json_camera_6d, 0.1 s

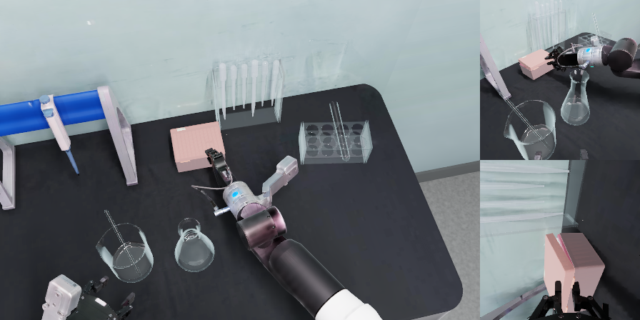R -64 -7 1190, -40 -54 74, 16 75 64, 14. L -228 242 958, 43 -39 81, 86 44 -24, 52. Camera 1103, 0 -48 -88
{"right": {"position": [-0.064, -0.007, 1.190], "rotation": [0.901, -0.376, 0.215, 0.162, 0.753, 0.638], "gripper": 0.014}, "left": {"position": [-0.228, 0.242, 0.958], "rotation": [0.268, -0.805, -0.529, 0.863, 0.445, -0.239], "gripper": 0.052}}

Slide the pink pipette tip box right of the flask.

{"right": {"position": [-0.047, 0.023, 1.177], "rotation": [0.898, -0.387, 0.212, 0.174, 0.751, 0.637], "gripper": 0.005}, "left": {"position": [-0.201, 0.244, 0.966], "rotation": [0.265, -0.798, -0.541, 0.857, 0.453, -0.248], "gripper": 0.054}}
